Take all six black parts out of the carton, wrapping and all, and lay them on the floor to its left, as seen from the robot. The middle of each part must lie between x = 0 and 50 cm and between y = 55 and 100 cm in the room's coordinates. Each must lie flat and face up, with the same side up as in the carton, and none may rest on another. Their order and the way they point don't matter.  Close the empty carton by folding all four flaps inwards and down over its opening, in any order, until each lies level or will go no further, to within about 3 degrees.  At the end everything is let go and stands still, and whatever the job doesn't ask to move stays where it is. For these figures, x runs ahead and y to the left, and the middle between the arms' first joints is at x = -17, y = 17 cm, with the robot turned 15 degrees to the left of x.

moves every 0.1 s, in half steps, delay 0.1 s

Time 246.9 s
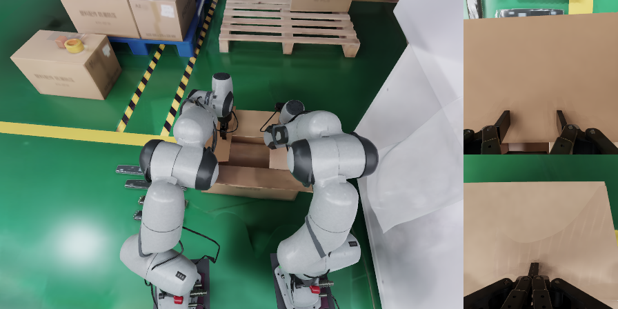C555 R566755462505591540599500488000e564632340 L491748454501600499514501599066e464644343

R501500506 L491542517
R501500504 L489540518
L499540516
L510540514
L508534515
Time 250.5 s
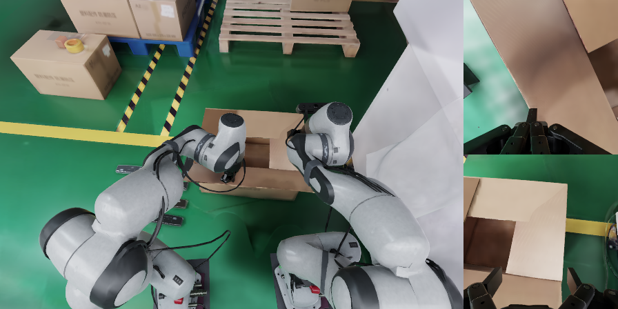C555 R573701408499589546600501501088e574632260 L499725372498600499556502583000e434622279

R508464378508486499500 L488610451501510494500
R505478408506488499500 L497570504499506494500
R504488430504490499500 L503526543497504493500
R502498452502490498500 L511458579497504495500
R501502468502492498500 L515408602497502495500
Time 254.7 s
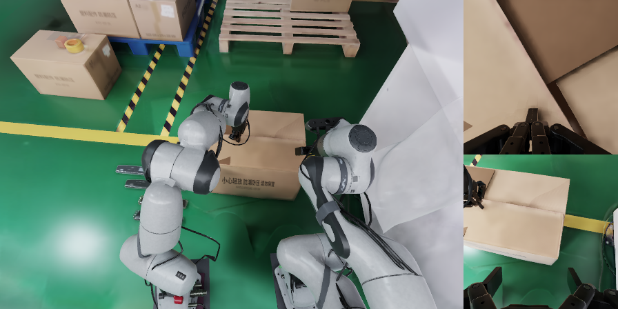C555 R575695388495587549600501508088e575651235 L507751447499600501559500580007e465642340

L498412502494502497540
L487382484494502497540
L476364464494502497540
L458366436494504497540
L445376414494504499540
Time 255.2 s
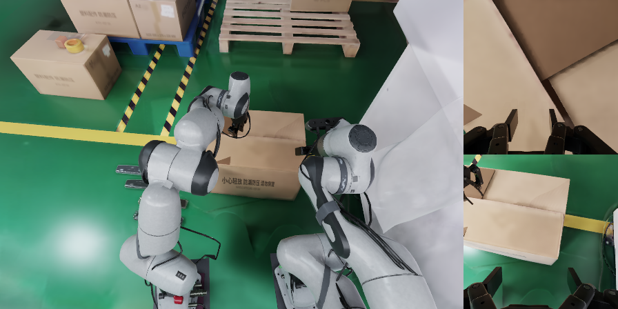C555 R575695388495587549600501508088e575651235 L507737448500600502559499581051e464640337

L434392396492504499533
L428404383492504499524
L428418385494504499515
L431426389494504501506
L441442405496506501500
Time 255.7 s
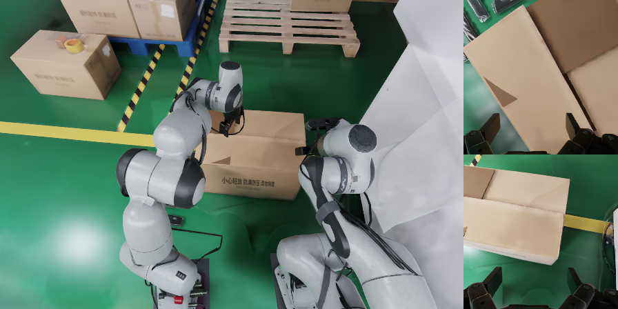C555 R575695388495587549600501508088e575651235 L499719436501600501558499581088e457630324

L450454421496506501500
L462468439496506501500
L468478450496506501500
L474486463495506503500
L477488470495504503500
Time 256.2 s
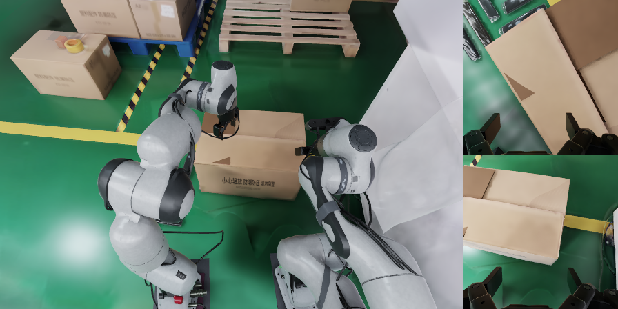C555 R575695388495587549600501508088e575651235 L494713427501600501559498581088e452625315

L478488474496504501500
L480488474496504501500
L480488476496504501500
L482486477496504501500
L483486479
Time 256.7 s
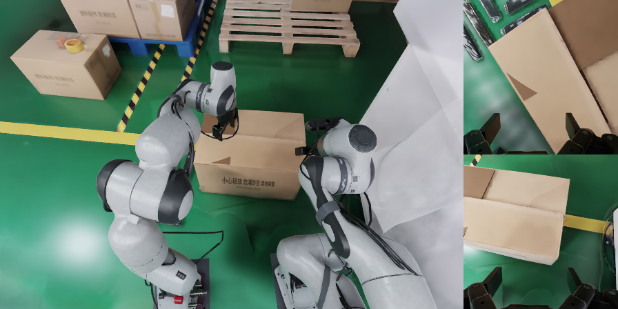C555 R575695388495587549600501508088e575651235 L493713426501600500559499581088e451625314

L488490486
L493496491
hold
hold
L504504503
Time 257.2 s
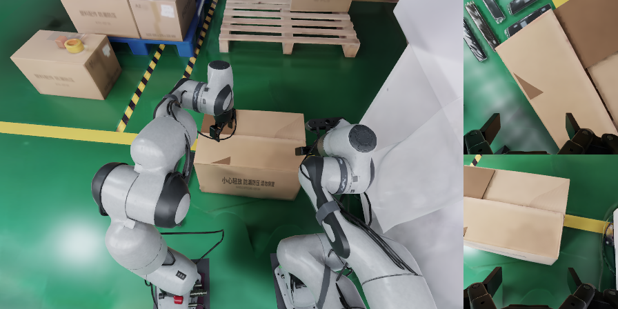C555 R575695388495587549600501508088e575651235 L491712423500600499560500580088e450624311

L503502505
L503500505
L503500505
L503500505
L503500505
L503500505
L503500505
L503500505
L503500505
L503500505
L503500507
L501500506
L501502504
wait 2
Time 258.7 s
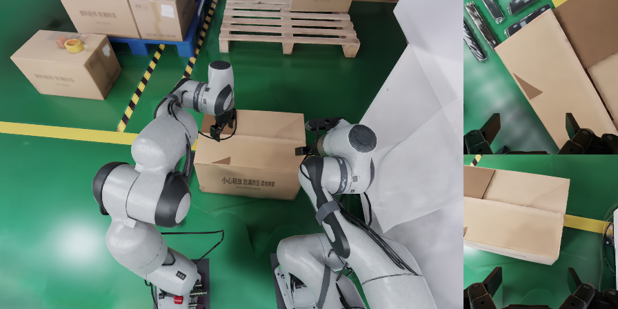C555 R575695388495587549600501509088e576651235 L491712424500600499560501580088e450624312

hold
hold
hold
hold
hold
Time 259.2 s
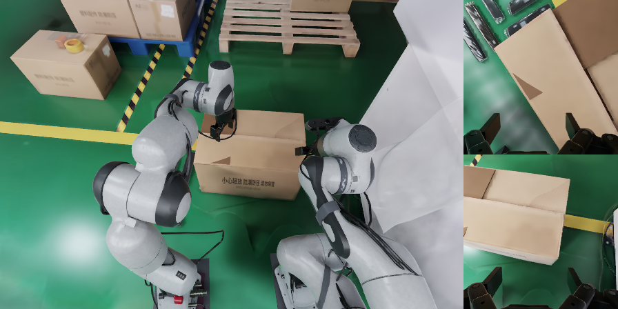C555 R575695388495587549600501509088e576651235 L492712424500600499560501580088e450624312

hold
hold
hold
hold
hold
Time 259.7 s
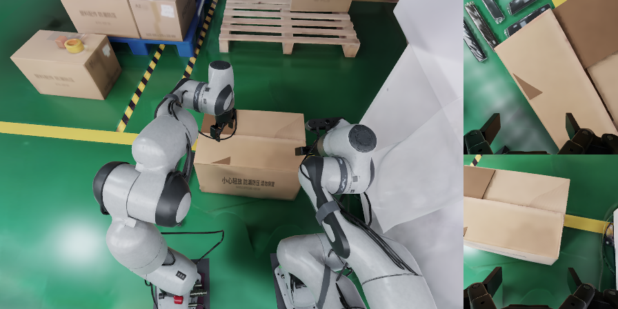C555 R575695388495587549600501509088e576651235 L492712424500600499560501580088e450624312

hold
hold
hold
hold
hold
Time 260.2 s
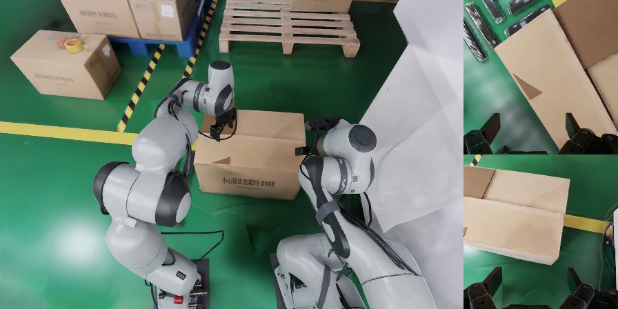C555 R575695388495587549600501509088e576651235 L492712424500600499560501580088e450624312

done
